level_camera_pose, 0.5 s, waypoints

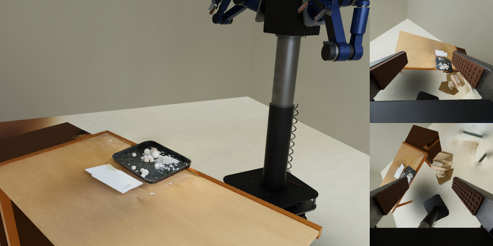R 174 51 2387, -52 83 -21, 15 33 93, 75. L 498 43 1402, -73 61 -31, -62 -38 69, 75. Base. Camera 846, 0 34 94, 100 0 0
R544513847448583479515533593075 L624511600427561469438462569075 B500500500

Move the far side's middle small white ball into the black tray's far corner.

B525500508
